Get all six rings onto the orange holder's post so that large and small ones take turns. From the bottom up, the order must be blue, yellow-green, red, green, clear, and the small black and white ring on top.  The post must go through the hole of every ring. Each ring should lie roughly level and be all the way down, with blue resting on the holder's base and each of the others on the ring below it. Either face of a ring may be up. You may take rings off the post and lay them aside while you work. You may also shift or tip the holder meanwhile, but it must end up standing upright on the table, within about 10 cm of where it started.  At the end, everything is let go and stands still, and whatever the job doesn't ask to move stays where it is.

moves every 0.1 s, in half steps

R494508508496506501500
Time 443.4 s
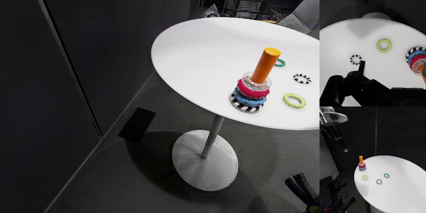C547 R624527325501598519405507470088e660441199

R490514514491510503500
R479528531483522506500
R467538546476530511500
R460546561471536513500
R456552573467540514500
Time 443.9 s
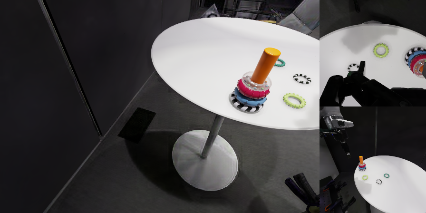C547 R620533328498600508401500483088e656436212

R456556579464542513500
R457558581462542513500
R456556579462542513500
R457554575462542513500
R455552571462542512500
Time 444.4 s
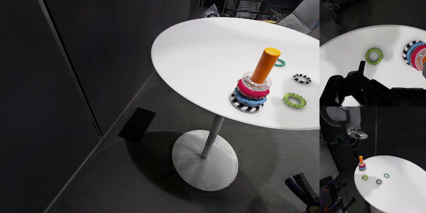C547 R612544339489599489401490509088e648430240

R455550569462542512500
R451548566462542512500
R451548564462542513500
R450548562462542513500
R449546560462542513500
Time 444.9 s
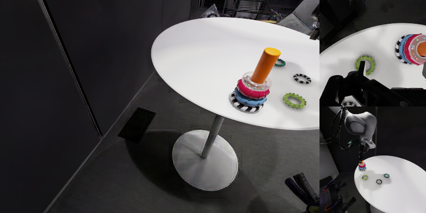C547 R604555349476593472408487537088e641434264

R446546557462542513500
R443544554462542513500
R442544550462542513500
R440542547462540513500
R455526535472530510500
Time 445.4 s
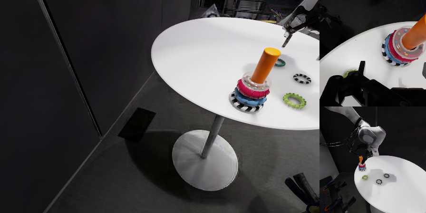C547 R595565356461583461421491560088e637442281

R458520530476526509500
R457514524477526508500
R457510522477524508500
R464506517481520507500
R467504516484518508500
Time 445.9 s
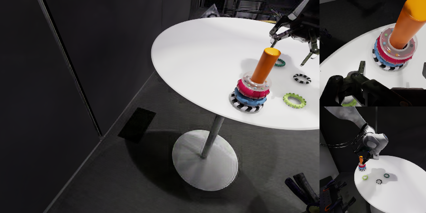C547 R589570358453578458429495570088e635448289

R471500513486516507500
R472498510486514507500
R474498509487514507500
R473498507487514507500
R473498507487512507500
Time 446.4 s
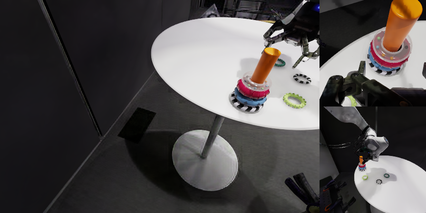C547 R585572359448574457435498576088e634451292

R479496507489510506500
R484492508491508505500
R487488507492506503500
R489486506492506503500
R489486506495504504500
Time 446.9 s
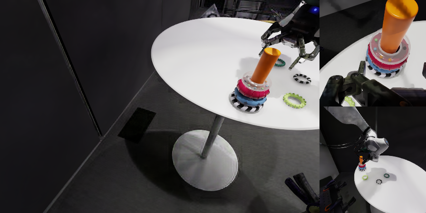C547 R584573359446573457437499578088e634452293

R491486505495504504500
R493490505
R497494503
hold
hold
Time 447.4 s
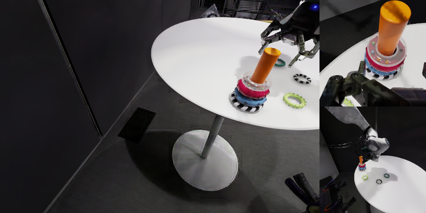C547 R583571360444571456438500579088e635452294

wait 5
R491512493
R484526485
R472546474
R467560467
R472558470
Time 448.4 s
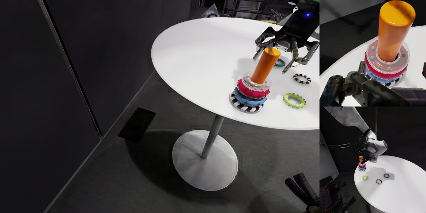C547 R578576357444569455439502579088e633454295

R475550471
R478538474506498498500
R481530477508498499500
R484526480508498499500
R492520484508498499500
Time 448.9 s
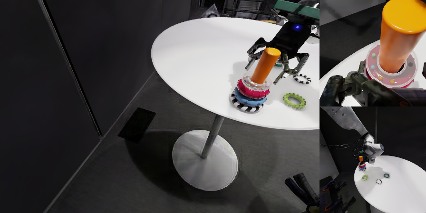C547 R573581353444569454439502579088e631455296

R493516486508498499500
R493514486508500499500
R491514486508500499500
R490512482508498497500
R490510482508498497500
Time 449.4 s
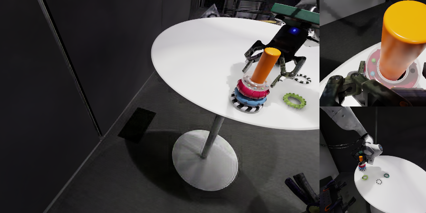C547 R571583351443569454439502579088e630455296

R495508485508498497500
R499508490508500497500
R504506492508500497500
R504506494508500497500
R504504494508500497500
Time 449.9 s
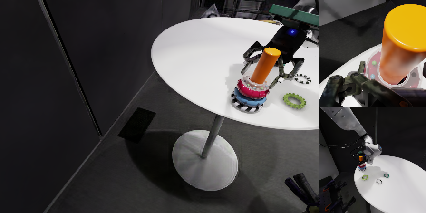C547 R570583350444569454439502579088e630455295

R504504494508500497500
R504502492506498500500
R504498492
R504496494
R506496498
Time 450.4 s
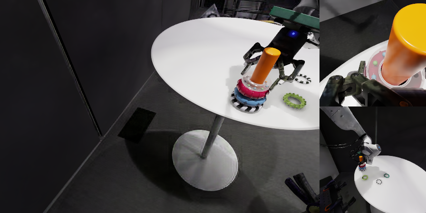C547 R570584349444570456438500579088e630454295

R504498501
hold
hold
hold
hold
hold
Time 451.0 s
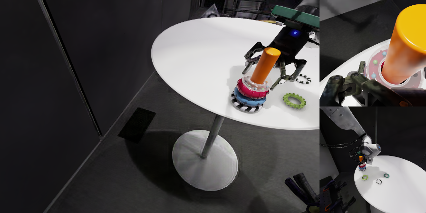C547 R571584349444571456438500579088e630454294

R498502501500500500460
R498502501500500500460
R498502501500500500460
R500502500500500500460
R500502500500500500460
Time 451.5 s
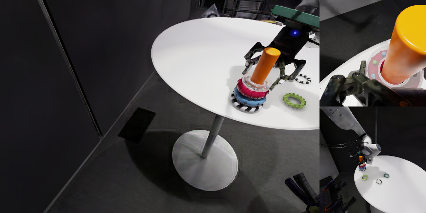C547 R571583349444571456438500579086e630453293

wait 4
R500480500
R500458500
R500418500
R499382498
R502356495
R507346491
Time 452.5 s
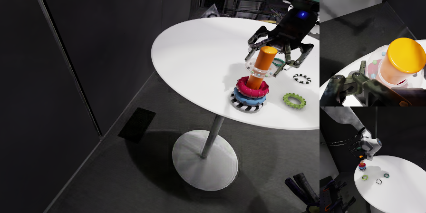C547 R569569351442570458438497579086e631449289

R517348494495500493490
R525356498495500493490
R542402523495500493490
R557448546495500493490
R568486565495498491490
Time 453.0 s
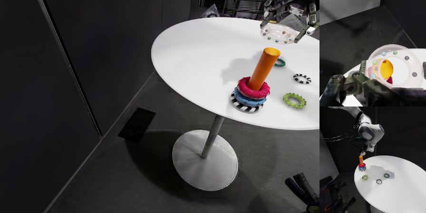C547 R573549355442570459439496579086e635442281

R555504553493498492490
R549526555494498494490
R546544558494496494490
R550554563494494494490
R542544553494494496490
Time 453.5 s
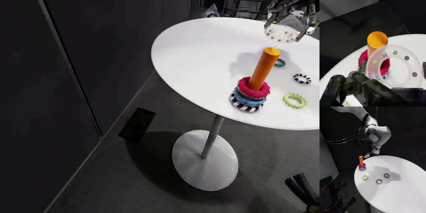C547 R580553364442571459441497580086e636447287

R538554548495494498490
R536564542495494498490
R536576542497494497490
R531562534497494497490
R527570533497494497490
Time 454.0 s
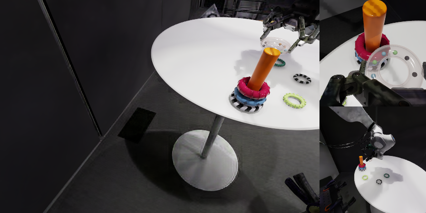C547 R585565370442570458440499580086e636455297

R524576532499494496490
R524586532499496496490
R520572527
R519578525
R516582526
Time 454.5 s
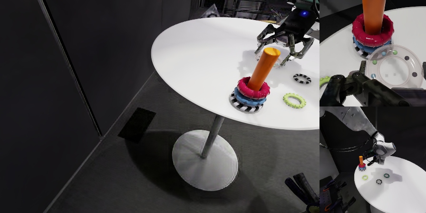C547 R588580373443570457439500580086e635464304

R516586526
R513572525
R510566522
R508556523
R505548521
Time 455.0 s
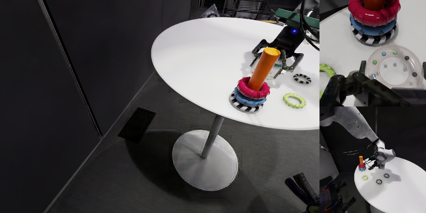C547 R590593374444571456439501579086e635471309

R503542520
R502534518
R502524518
R502520516
R502518516
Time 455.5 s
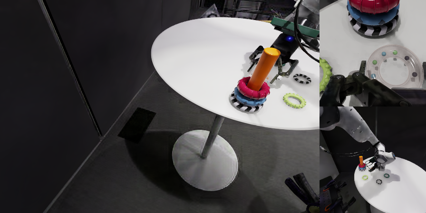C547 R590599375445571456438501579086e634476311

R501518515
R501520515
R500520513
R500514513501500502514
R500508513
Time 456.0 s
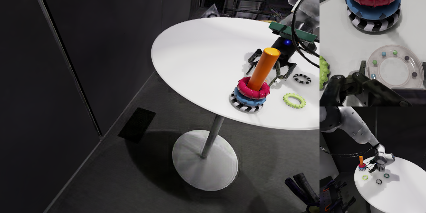C547 R590603375445571456438501579087e634478312

R501502515
R501500515
R500500513
R501502510
R504504505
